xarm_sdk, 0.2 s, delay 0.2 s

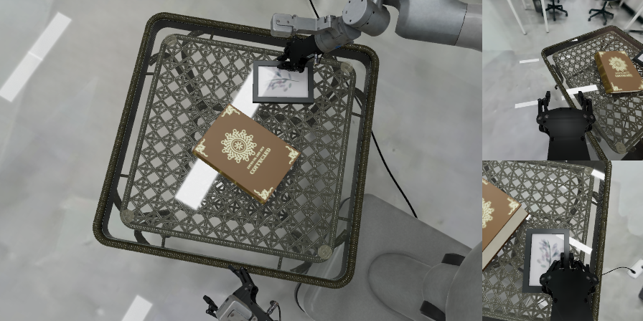R 613 -298 43, 51 28 -81, 49 -87 1, 14. L 464 237 142, 80 -12 -59, -15 -99 0, 69. Camera 481 136 937, 10 -17 -98, -86 -51 0
right.set_servo_cartesian([613.3, -297.8, 42.5, 179.6, -35.4, 29.9])
right.set_gripper_position(171)
left.set_servo_cartesian([463.9, 236.6, 142.1, 180.0, -53.9, -8.6])
left.set_gripper_position(850)

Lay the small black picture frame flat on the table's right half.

right.set_servo_cartesian([611.9, -295.9, 26.9, 179.9, -35.2, 29.9])
right.set_gripper_position(0)
